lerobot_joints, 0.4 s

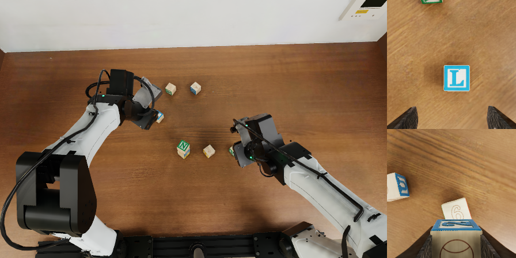R joints 20 77 41 -27 -2 1, 283 -131 89, 40 19 -90, 37 -93 -3, 30. L joints -6 106 70 -32 13 29, 412 166 82, 35 -27 -90, -60 -80 1, 60. Camera 69 30 787, 37 -2 -93, -3 -100 1
{"right_j1.pos": 20.5, "right_j2.pos": 76.7, "right_j3.pos": 41.4, "right_j4.pos": -27.1, "right_j5.pos": -2.0, "right_j6.pos": 0.7, "right_grip.pos": 30, "left_j1.pos": -6.5, "left_j2.pos": 106.4, "left_j3.pos": 70.4, "left_j4.pos": -31.7, "left_j5.pos": 13.0, "left_j6.pos": 28.6, "left_grip.pos": 60}

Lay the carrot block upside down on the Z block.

{"right_j1.pos": 21.1, "right_j2.pos": 76.4, "right_j3.pos": 39.8, "right_j4.pos": -27.3, "right_j5.pos": 0.1, "right_j6.pos": 0.4, "right_grip.pos": 19, "left_j1.pos": -7.4, "left_j2.pos": 107.8, "left_j3.pos": 71.1, "left_j4.pos": -32.2, "left_j5.pos": 12.3, "left_j6.pos": 28.9, "left_grip.pos": 60}
